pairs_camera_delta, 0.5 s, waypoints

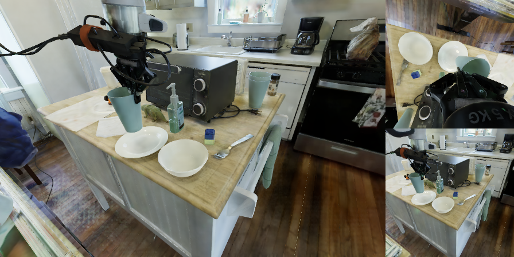R -161 -85 484, -8 81 58, -93 -28 25, 4. Camera 350, -4 -84 -54

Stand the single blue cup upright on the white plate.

position x=+0 y=+2 z=-2 rotation rx=-0.6 ry=+0.0 rz=+0.5 grip=-4
